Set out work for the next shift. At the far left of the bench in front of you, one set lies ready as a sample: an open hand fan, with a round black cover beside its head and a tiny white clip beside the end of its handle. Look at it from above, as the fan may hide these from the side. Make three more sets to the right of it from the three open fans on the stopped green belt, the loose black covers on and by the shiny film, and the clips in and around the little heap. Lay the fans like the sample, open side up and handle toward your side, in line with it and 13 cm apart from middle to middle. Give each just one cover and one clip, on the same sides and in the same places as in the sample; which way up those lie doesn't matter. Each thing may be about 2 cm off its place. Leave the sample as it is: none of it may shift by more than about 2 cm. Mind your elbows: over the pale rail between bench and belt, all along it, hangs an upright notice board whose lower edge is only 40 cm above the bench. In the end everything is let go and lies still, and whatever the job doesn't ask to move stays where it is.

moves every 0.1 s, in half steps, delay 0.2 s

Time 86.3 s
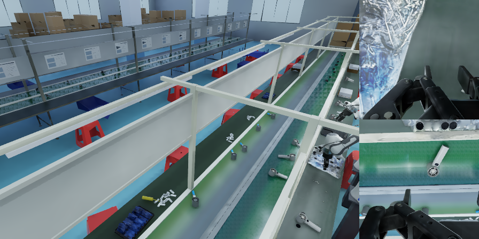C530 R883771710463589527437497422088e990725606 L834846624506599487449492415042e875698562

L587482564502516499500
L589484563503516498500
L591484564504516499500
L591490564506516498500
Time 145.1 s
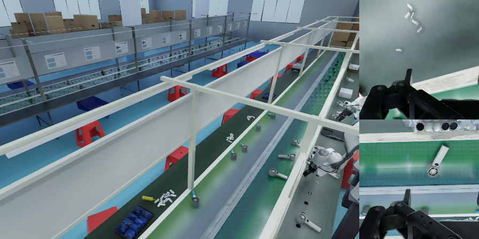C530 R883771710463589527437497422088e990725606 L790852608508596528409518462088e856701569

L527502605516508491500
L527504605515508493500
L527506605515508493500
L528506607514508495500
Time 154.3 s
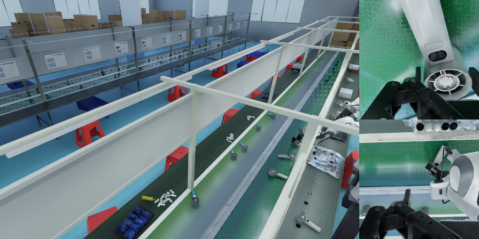C530 R883771710463589527437497422088e990725606 L825860747490588546401495490062e871742631

L496500501500500500460
L496500501500500500460
L496500498
L496500498
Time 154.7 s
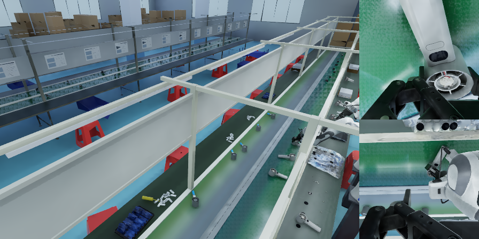C530 R883771710463589527437497422088e990725606 L825860748489588547401494489058e872744632

L496500498
L496500498
L496500498
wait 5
L500490497
L502480499
L504468499500500503490
L507458500499498506490
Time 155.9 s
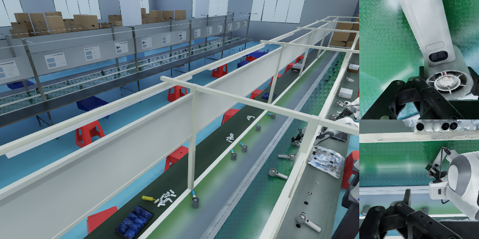C530 R883771710463589527437497422088e990725606 L824860748489588547401493489058e872744632

L513454500499498506490
L520454500499498506490
L522462496
L521472491
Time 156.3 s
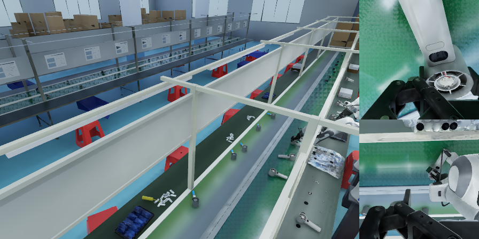C530 R883771710463589527437497422088e990725606 L822858749485587547401489489058e873743632

L519478488
L517480487
L516482485
L517482487
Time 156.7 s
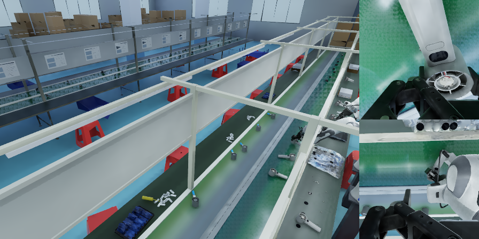C530 R883771710463589527437497422088e990725606 L823856750483587547402487488058e875743632

L515488486
L510492490
L504498492
L500502497
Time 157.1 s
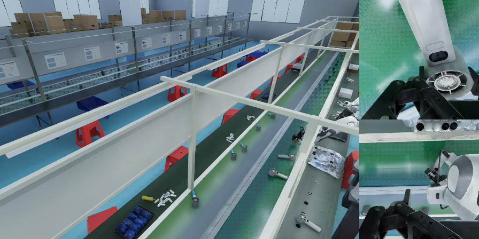C530 R883771710463589527437497422088e990725606 L824853749484587547401488488058e876741631

hold
L498504504
L499502506
L499502506
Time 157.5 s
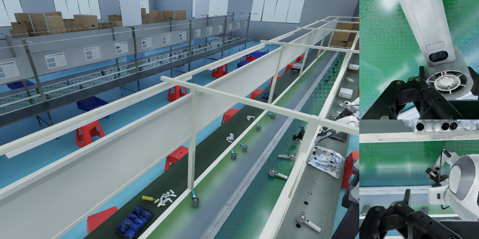C530 R883771710463589527437497422088e990725606 L825853747484587546401489488058e876740630

L499502506
L499502506
L499502506
L499502506
L499502506
L499502506
L499502506
L499502506
L499502506
L498502504
L498502504
L497502502
L498502501
hold
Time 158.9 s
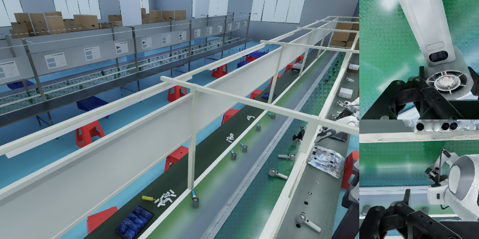C530 R883771710463589527437497422088e990725606 L825853748484587546401489488058e876740630

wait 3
L498500484494504509490
L497500470488508517490
L498502444479514529490
L502504420473516533490
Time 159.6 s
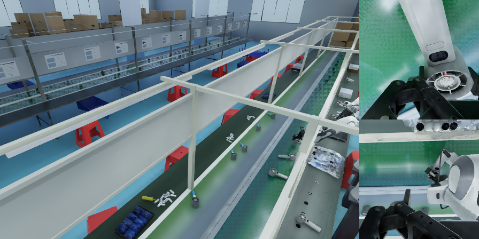C530 R883771710463589527437497422088e990725606 L824853748483587545401487490058e877740630

L505502401470518533490
L503500389470516533490
L497496381472514526490
L494492376476512521490
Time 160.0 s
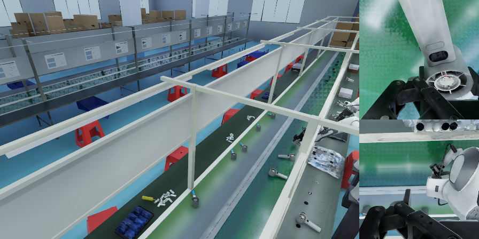C530 R883771710463589527437497422088e990725606 L823855740473589537405470501058e885739629

L494488374480510513490
L494482374483508508490
L495478375488506501490
L495476378492506499490
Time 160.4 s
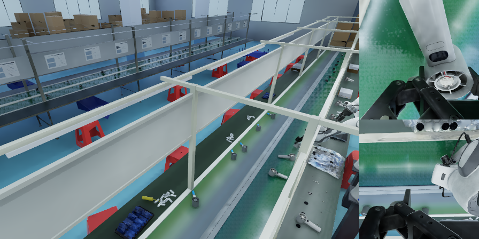C530 R883771710463589527437497422088e990725606 L821856726464589527409460510058e892737626

L496474380498504494490
L495474381501504492490
L496472382504502489490
L496472382508502484490
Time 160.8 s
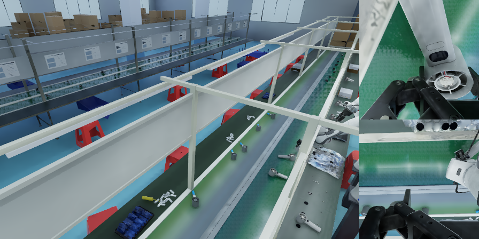C530 R883771710463589527437497422088e990725606 L818856712463590522409460511058e891730622

L497472387511500479490
L498470388515498476490
L496466390518496474490
L495462391519494473490
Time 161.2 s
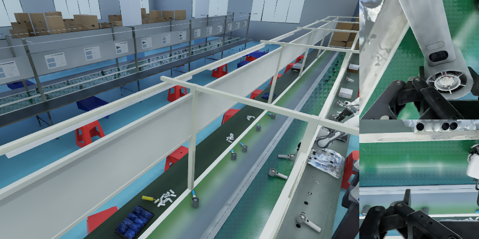C530 R883771710463589527437497422088e990725606 L815856699467592522407464509058e885723617

L493460392520492470490
L490458394519492473490
L494460416515494483490
L493464415513494485490
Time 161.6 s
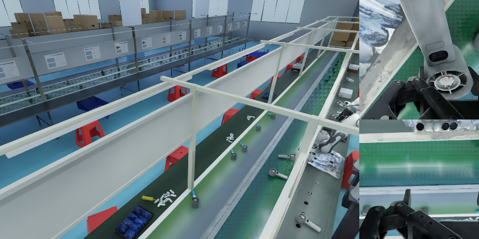C530 R883771710463589527437497422088e990725606 L811855684482594528402481499058e867713605

L496472410512492483490
L495478398511490482490
L492480390510490480490
L491480389510490480490
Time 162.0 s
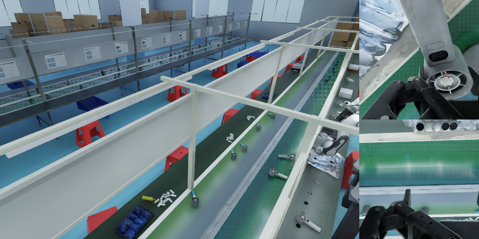C530 R883771710463589527437497422088e990725606 L808851674490593534401492492058e857709594

L493478389510490480490
L496480390509490483490
L499480390508490484490
L499482390507490487490
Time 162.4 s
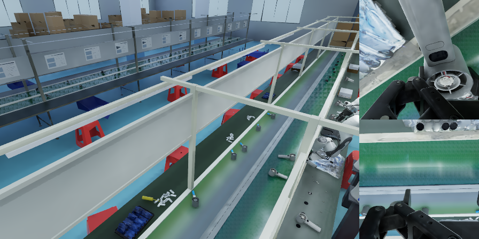C530 R883771710463589527437497422088e990725606 L803851660498592538401504484058e855706586

L499482390507490487490
L497484391507488490490
L497484391507488492490
L499486393506488495490
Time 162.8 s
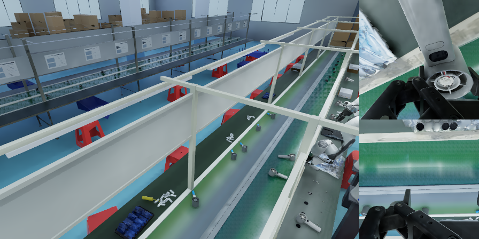C530 R883771710463589527437497422088e990725606 L799850646502591540403512477058e856703579

L501488396506488498490
L501488396506488501490
L502490398505488504490
L501490399505488506490
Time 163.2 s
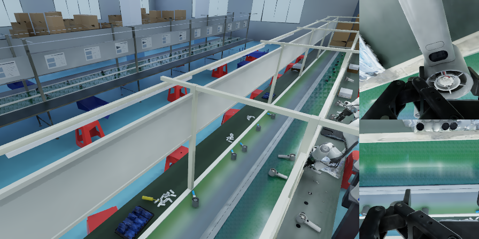C530 R883771710463589527437497422088e990725606 L795849634502591542405515471058e858702574

L502492400504488509490
L502492400505488514490
L501494399503488518490
L500496397502488519490
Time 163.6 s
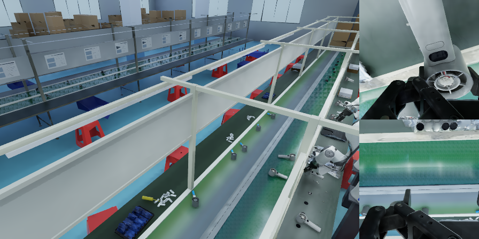C530 R883771710463589527437497422088e990725606 L791850618497590542408514464058e859701570

L496500395499488521490
L494502394497488522490
L493506392497488522490
L496510395496488521490
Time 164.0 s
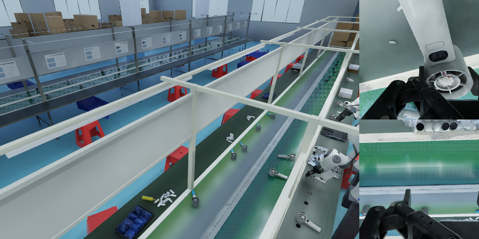C530 R883771710463589527437497422088e990725606 L788850605487589544410508458058e860700567

L499512403497488520490
L502512420497490515490
L507518434494494512490
L510522447494496509490
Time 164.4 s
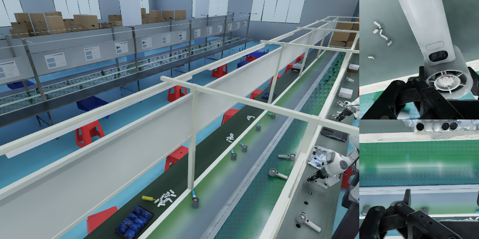C530 R883771710463589527437497422088e990725606 L785851592476587543412500452058e860700564

L513526455496496508490
L512524460496496505490
L510522467498496504490
L509516476
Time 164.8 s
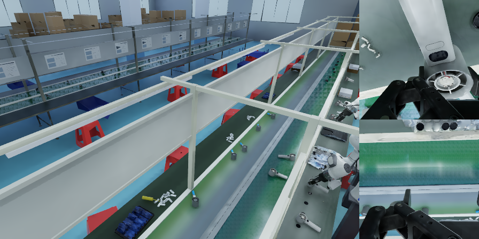C530 R883771710463589527437497422088e990725606 L784853585470586541414495449058e858700563

L507518480
L507520482
L508524484498498504490
L508524484
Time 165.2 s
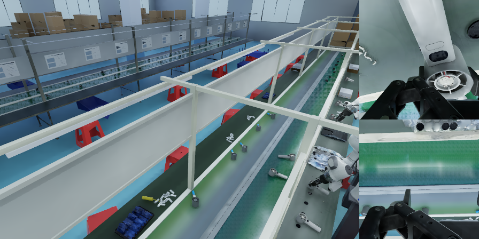C530 R883771710463589527437497422088e990725606 L784855583469586541415494448058e856701563

L510520487
L509514488
L510510490
L510508490
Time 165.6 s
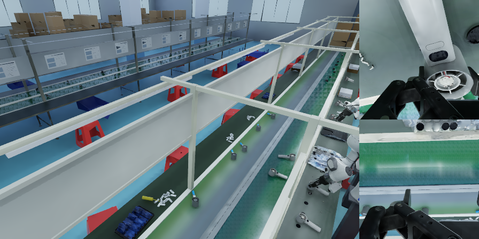C530 R883771710463589527437497422088e990725606 L783857582468586541415493448058e853702564

L512506489
L511506492
L511504494
L510502497
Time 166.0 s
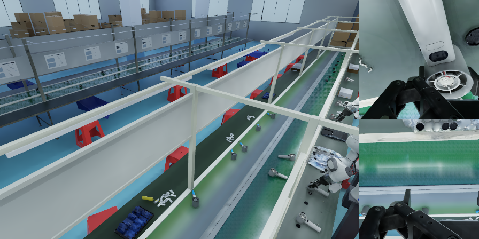C530 R883771710463589527437497422088e990725606 L783857581468586540415493448058e852702564

L510500500
L507500500
L504498502
L501496502
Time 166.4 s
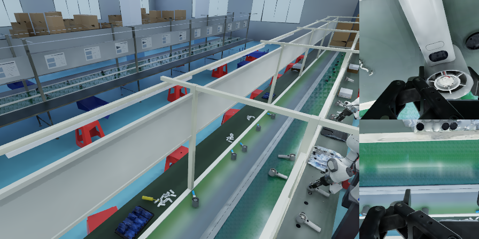C530 R883771710463589527437497422088e990725606 L784858581468586540415492448058e852702564

L501496502
L498496501
L498496501501500502521
L498494501501500502521
L500494500501500502521
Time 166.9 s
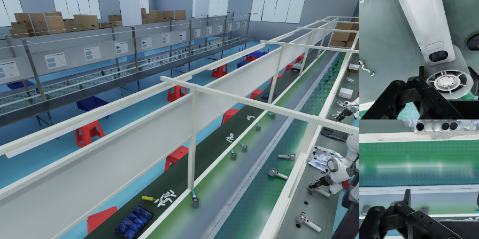C530 R883771710463589527437497422088e990725606 L785858581468586540415492448058e852702564

L500494500500500500514
L503496500500500500505
L504498499
L504484505499502498500
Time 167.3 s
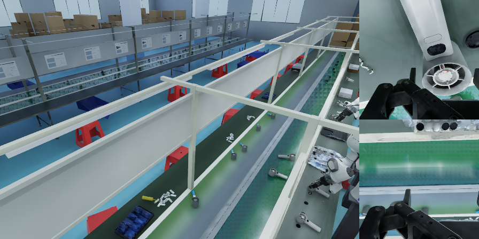C530 R883771710463589527437497422088e990725606 L784858581467585540415492448079e853702564

L500468510499506498500
L493456533496514498500
L487452555493522498500
L483464576489528498492
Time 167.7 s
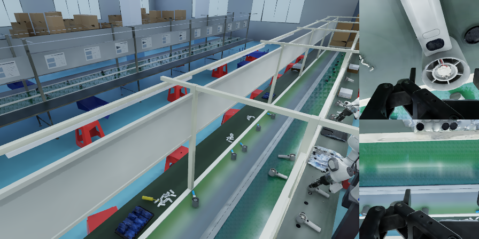C530 R883771710463589527437497422088e990725606 L784856581467585541415491449079e854701563

L479478584486532498492
L473496586483532498494
L464508585483534498500
L459518584483532501500
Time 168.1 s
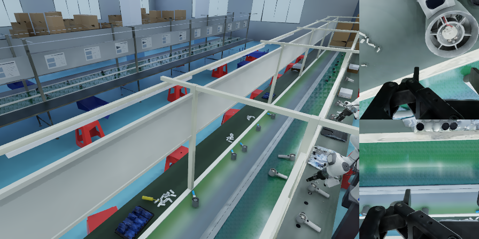C530 R883771710463589527437497422088e990725606 L782849592473585545407490463071e860700564

L456528584483532501500
L454536585482532503500
L454540588481532505500
L452542589480532507500
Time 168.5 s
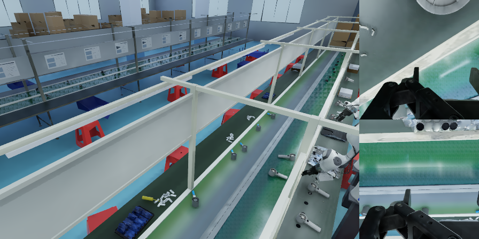C530 R883771710463589527437497422088e990725606 L778847605479586547403486481071e857701567

L451542590480534510500
L450542589480534513500
L448542590481534517500
L448542590480536520500
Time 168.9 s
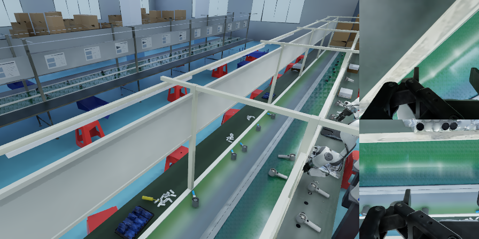C530 R883771710463589527437497422088e990725606 L773849618483588545402482498071e851704573

L449542592479536521500
L456540591477538525500
L461538590475540527500
L470536586475542529500
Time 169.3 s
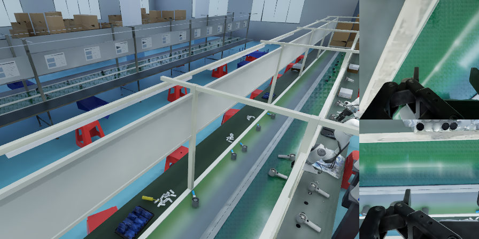C530 R883771710463589527437497422088e990725606 L768851630482589543405473517071e845707580

L477534583475542529500
L483530576475544529500
L487528573473544528500
L491524570473544528500
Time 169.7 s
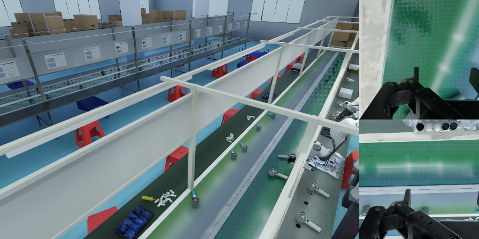C530 R883771710463589527437497422088e990725606 L765853642478590538416463539071e843711586

L492522569473544528500
L495520566473542528500e496530554
L497520565473540528500e504530558
L500518563473540528500
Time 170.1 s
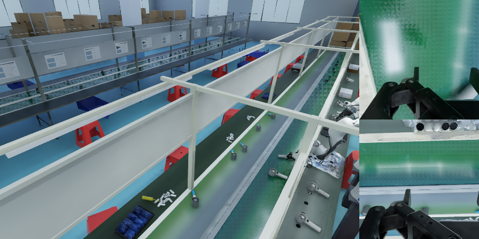C530 R883771710463589527437497422088e990725606 L766853651475591533433459562071e843713592

L503518560473540528500
L507516562473540528500
L509514564473540528500
L507514565473540528500
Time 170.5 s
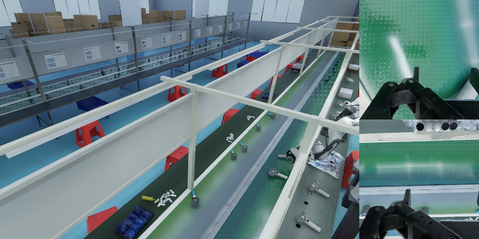C530 R883771710463589527437497422088e990725606 L766853657472592529451461578071e845715597

L505514566473540528500
L505514566472542526500
L505512566472542526500
L505512566471542525500
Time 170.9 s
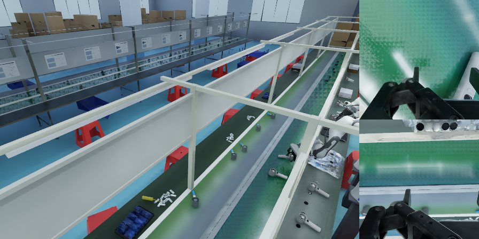C530 R883771710463589527437497422088e990725606 L770853665466591523476468592071e855717606

L507512565470544523500
L507512565469542521500
L506512561470540520500
L503510553473534518500
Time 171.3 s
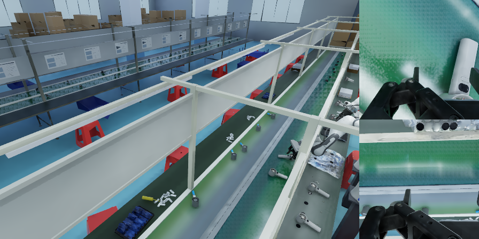C530 R883771710463589527437497422088e990725606 L772852672461590519499479598071e863720612

L502510546477530515500
L502510542478528514500
L500510540480526513500
L500508540481524512500
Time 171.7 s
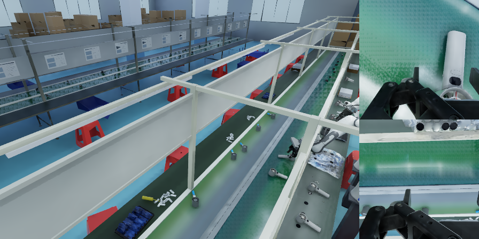C530 R883771710463589527437497422088e990725606 L774852677457589516514489598071e869723617

L499508536484520509500
L501508534484520509500
L502508536484520509500
L501508532486518508500
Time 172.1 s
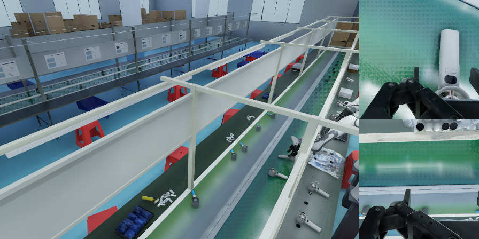C530 R883771710463589527437497422088e990725606 L774852679456589514522496597071e872724619

L500508530489514508500
L499508526492510506500
L498508524492508506500e503516513
L498508524494508505500
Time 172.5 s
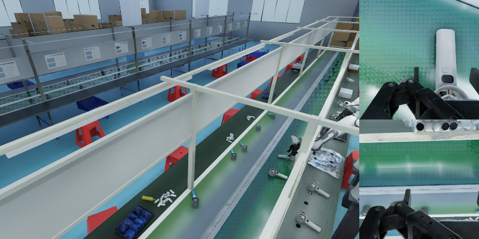C530 R883771710463589527437497422088e990725606 L775852681455588513527500596071e873725619

L500508523495506504500
L497508520
L497510512
L499508508
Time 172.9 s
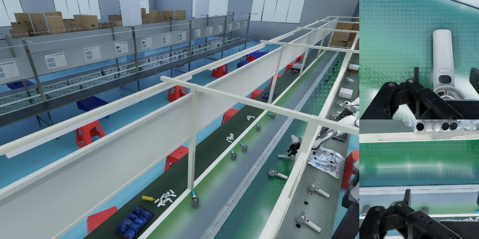C530 R883771710463589527437497422088e990725606 L775852682454588512530503595071e873726620

L499506506
L501502502
hold
hold
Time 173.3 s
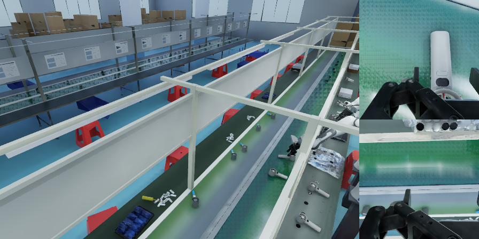C530 R883771710463589527437497422088e990725606 L774853684453587512530504595071e873727621

L503498500
L506498501
L506496501
L504496499
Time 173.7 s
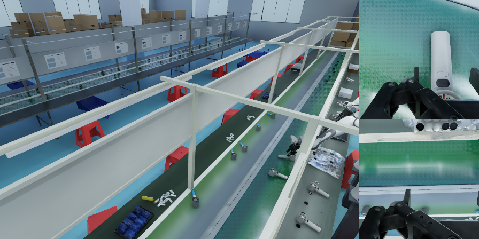C530 R883771710463589527437497422088e990725606 L774853684453588512530504595071e873727621

L503496500
L503496500
L498512501501502494500
L494530502502502489500
L484546502502504489500
L475552504500504490500
L475540504501506494500
L478536507e459522509
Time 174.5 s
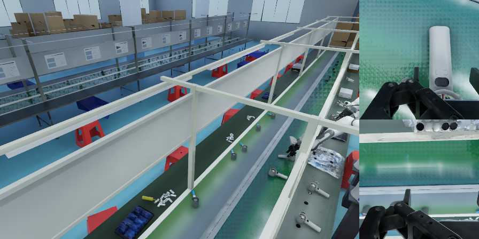C530 R883771710463589527437497422088e990725606 L775857684457589512530501595071e869727621

L482536509
L485532507
L486526505
L490522503
